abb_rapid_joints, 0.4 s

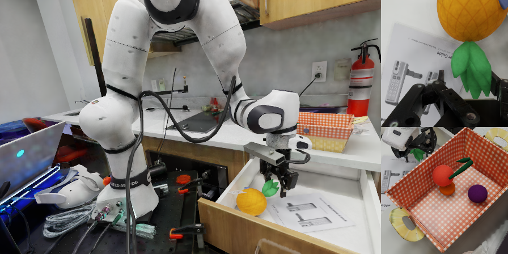R joints 0 24 5 -134 -10 152 -14, 482 53 94, -9 -4 -99, -47 88 0, 63. Camera 275 -532 527, -10 95 -28, 99 7 -12
MoveAbsJ [0.3,23.7,5.2,-133.9,-10.2,152.5,-13.9], vmax, fine, tool0;
g_MoveTo 62.9;

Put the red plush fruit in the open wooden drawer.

MoveAbsJ [0.2,23.2,5.3,-134.3,-10.2,152.2,-14.1], vmax, fine, tool0;
g_MoveTo 61.9;
